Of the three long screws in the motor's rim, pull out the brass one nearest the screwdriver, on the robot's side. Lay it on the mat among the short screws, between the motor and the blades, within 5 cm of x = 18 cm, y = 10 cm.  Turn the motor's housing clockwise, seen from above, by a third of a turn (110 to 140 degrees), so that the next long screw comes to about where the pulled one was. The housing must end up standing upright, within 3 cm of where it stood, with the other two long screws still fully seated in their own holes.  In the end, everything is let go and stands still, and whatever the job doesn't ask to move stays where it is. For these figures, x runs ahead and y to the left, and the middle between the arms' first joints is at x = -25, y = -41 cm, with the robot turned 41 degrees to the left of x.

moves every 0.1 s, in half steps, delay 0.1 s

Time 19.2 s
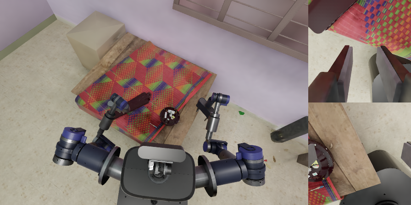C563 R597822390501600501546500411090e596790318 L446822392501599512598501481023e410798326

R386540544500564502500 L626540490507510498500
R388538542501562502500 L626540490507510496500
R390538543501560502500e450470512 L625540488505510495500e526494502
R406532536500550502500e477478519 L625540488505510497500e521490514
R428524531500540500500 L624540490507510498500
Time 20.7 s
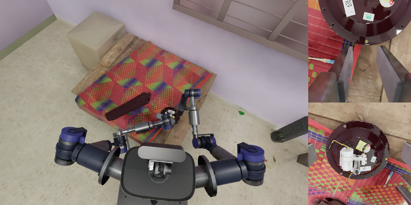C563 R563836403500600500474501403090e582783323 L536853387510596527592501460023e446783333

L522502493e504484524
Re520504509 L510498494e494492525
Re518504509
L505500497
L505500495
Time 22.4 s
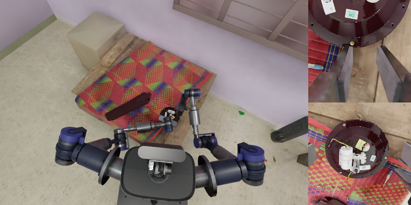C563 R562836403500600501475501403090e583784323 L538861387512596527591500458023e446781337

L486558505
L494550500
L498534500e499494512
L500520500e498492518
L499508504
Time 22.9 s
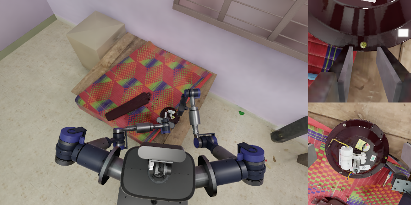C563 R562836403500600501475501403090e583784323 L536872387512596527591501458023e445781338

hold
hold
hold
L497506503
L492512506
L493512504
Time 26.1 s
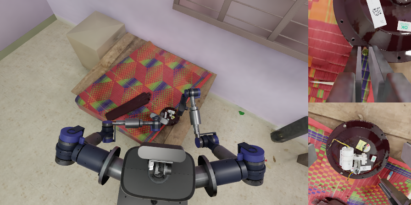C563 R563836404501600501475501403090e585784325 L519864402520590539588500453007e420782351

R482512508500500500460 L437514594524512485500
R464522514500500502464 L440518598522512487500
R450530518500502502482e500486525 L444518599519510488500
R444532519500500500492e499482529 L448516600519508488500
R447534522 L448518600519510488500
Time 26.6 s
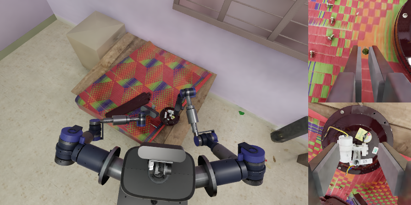C563 R552842407500600500475500403038e583781327 L506867427536577552583500444007e401783353

R456540518 L455526588519510488500e473510485
R464542512 L458536576517508488500e492518473
R484546506 L475550543508504494500
R498546501e517500513 L489554520
R502540500e522504512 L499542506
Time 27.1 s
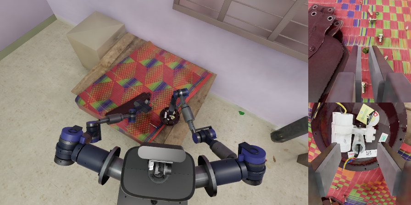C563 R544853409500600500475500403037e581778330 L496877444543568559580501440007e397785350

R506532501 L502528500
R506516501 L502514499
R504506499 L502504499
R504502499
R504502501
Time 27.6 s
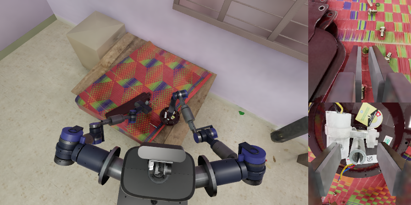C563 R544857410500600500476500403037e583778331 L496881445543568559580501440007e402786349

R504500501
R504500499
hold
hold
hold
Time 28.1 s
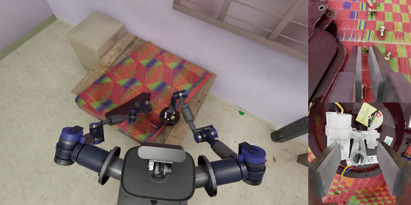C563 R545857410500600500475500403037e583779331 L496881445544568559580501440007e402786348

hold
R500502500 L500500500500500500510
R501500502 L500500500500500500510
hold
hold
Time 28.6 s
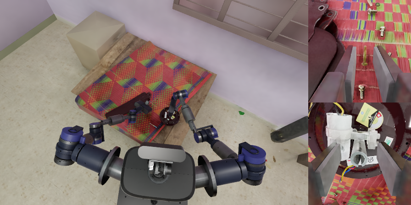C563 R545857410500600500475500403037e583779331 L496881445544568559580501440017e401786349

L500488500
L500476500
L509454482500500500483
L511440464500500502483
Re512500509 L523462425495502505500
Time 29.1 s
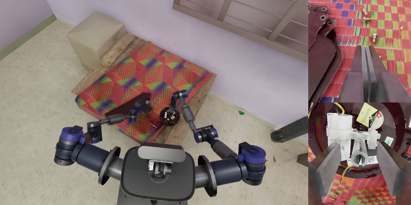C563 R545857410500600500475500403037e584779332 L499872441544568558580500440000e397786349

Re514500510 L533490395490504508500
L538500382489504510500
L540498382490504508500
L542500381490504508500e521526458
L542502381489504510500e530528454
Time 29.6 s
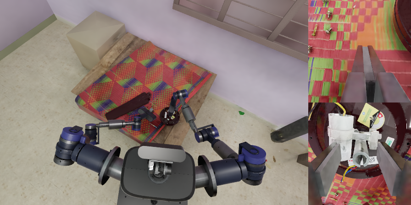C563 R545857410500600501475501403037e585779332 L507871412539577551578502438000e398788344

R500500500498502500463 L556504384488500507500
R500500500498502500463 L566508393488498507500
R500500500500500500481 L582512405492490506500
R500500500500500500484e513502505 L593516416495482503500
R500502500500500500484e513500507 L605520427496480501500
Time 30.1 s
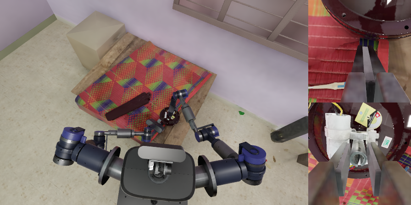C563 R545857410500600499474499403017e585778333 L526874386531583547582501443000e417792334

R501500502500500500484 L609522437495480503500
L597520467497486503500
L584518494498490501500
L555514510
L531508518
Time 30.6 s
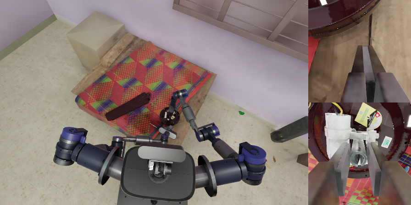C563 R545857410500600499474499403017e586778334 L547880379523585547589501454000e445787325

L513502514e516484517
L503498505e502492515
hold
hold
hold
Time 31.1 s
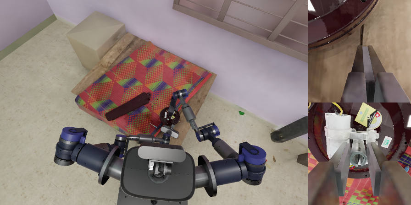C563 R545857410500600499474499403017e587778334 L550880380525585547589500454000e449784327

hold
R500492502 L498500508
R497486503 L496502516
R497484503 L497502522
R499482506 L498500524
R499488504 L497500522e501488527
R498494501 L497500520e501488529
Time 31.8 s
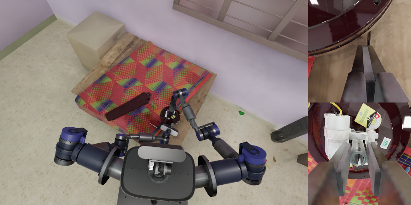C563 R546855411501600500474500403017e587778335 L549880384525585547589499454000e448784329

L484498515502504500500
L474498504502508500500
R497498497 L453502505500514500500
R496500499e511500507 L440502510500520500500
R496500499e511500507 L434504518500522500500e406510553
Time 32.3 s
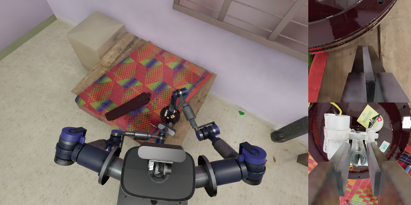C563 R545855411501600500474500403017e587777335 L541880385530585544583499444000e436785337

R496498499 L438502526500522500500e413500552
R497498497 L442500535501518502500
R495498497 L445500540502516500500
R492498498 L452500544500516500500
R492498498 L455502547500516500500
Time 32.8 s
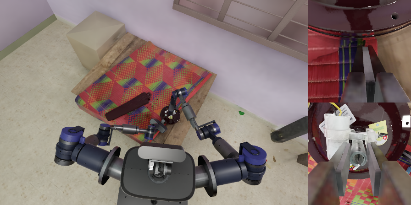C563 R546855411502600500474500404017e587777336 L526881393536585538572500431000e417785348

R492498498 L465500551500518500500
R494498499 L469498556500520500500
R492498498 L481496561500522498500
R492498498 L486496563500524498500
R494498500e509500506 L497496561500524500500
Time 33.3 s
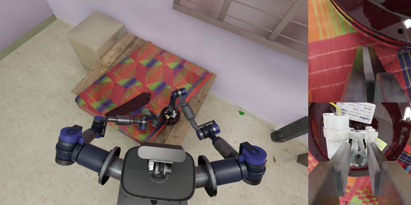C563 R544855410502600499474499403017e587777337 L517881410543585531557501418000e410778359

R494498500e509498506 L507496564500522500500e527458542
R496496501 L512494550500518498500e530468528
R496496501 L512494534499512498500
R498504501 L508502517
R498508501 L505506505
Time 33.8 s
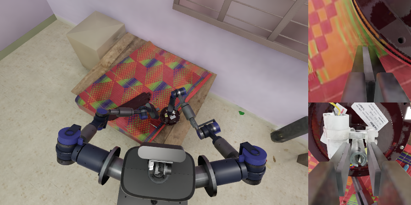C563 R543856410502600499474499403017e588776337 L519881421546585524544501410000e414770367

R498508501 L491504504
R498506501 L477500511
R498504501 L467494515
L465492518
L476496513
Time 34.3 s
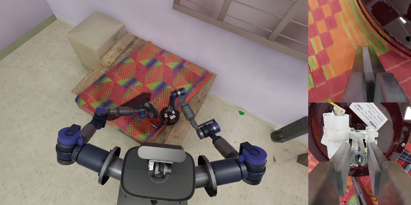C563 R543857411501600499474499403017e587776338 L514881422547585523543500410000e412769368

L493498504
hold
hold
hold
R500500500500500500525 L494486500500500500540
R500502498500500500525 L489474503500500500540
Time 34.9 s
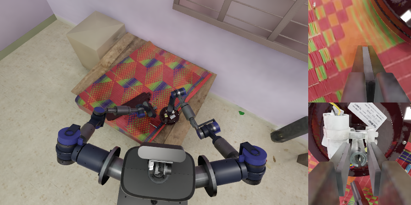C563 R543857411501600499474499403025e587776338 L514880422548585523543500410014e407767369

R498488500500500500515 L479452509502500500540
R500474500 L471436509502500500538
R509446496500500500540 L468430511500500500525
R517424496500500500540 L468430513500500500505
R544430490500500500532 L468428513e446480509
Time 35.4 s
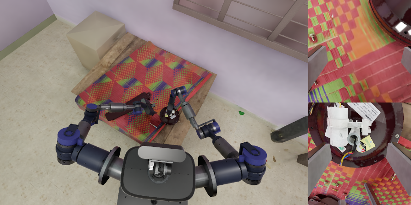C563 R543845411500600500475500403080e589777337 L507864424548585523543500410075e396763373

R566442484500500500511 L468430511e449482506
R555466485 L475448508
R535482490 L482466506
R517492496 L491482504
R504498499 L496494501
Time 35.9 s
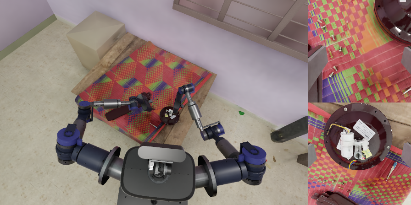C563 R553836409500600500474500403090e595780336 L502852426548585524543501410075e387758375

hold
hold
hold
hold
hold
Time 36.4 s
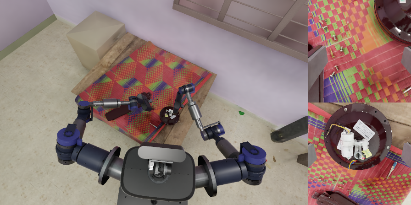C563 R553836409500600500474500403090e595780336 L502852426548585524543501410075e387758375

hold
hold
hold
hold
hold
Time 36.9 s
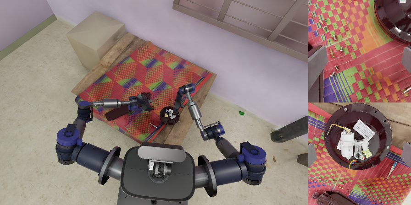C563 R553836409500600500474500403090e595780336 L502852426548585524543501410075e387758375

hold
hold
hold
hold
hold
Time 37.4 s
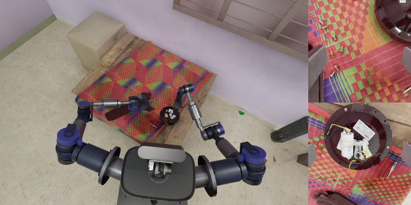C563 R553836409500600500474500403090e595780336 L502852426548585524543501410075e387758375

done
